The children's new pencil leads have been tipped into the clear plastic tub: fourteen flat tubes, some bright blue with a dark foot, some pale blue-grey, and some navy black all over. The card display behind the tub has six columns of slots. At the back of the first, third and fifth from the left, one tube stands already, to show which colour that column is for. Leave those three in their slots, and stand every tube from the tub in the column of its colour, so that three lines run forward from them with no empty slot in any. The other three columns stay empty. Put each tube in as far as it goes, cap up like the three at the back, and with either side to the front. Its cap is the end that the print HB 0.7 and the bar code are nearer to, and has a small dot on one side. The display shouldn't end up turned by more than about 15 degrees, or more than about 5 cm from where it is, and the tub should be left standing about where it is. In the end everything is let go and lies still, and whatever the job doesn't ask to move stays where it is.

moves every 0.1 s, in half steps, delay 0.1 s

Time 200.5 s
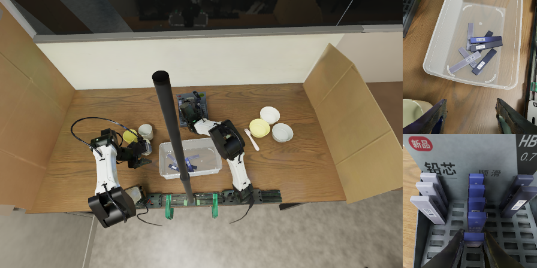C562 R482735419488556582599498515018 L439712334563575521532500405051

hold
hold
hold
hold
hold
R502498501500502500522
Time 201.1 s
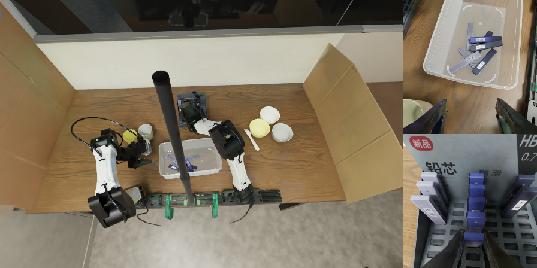C562 R482735419487556582599499516018 L439712334563575521532500405051

R502498501500502500522
R504496502501502498515
R505494503
R505492503
R505494503
R511486490499504497500
R515480478495506496500
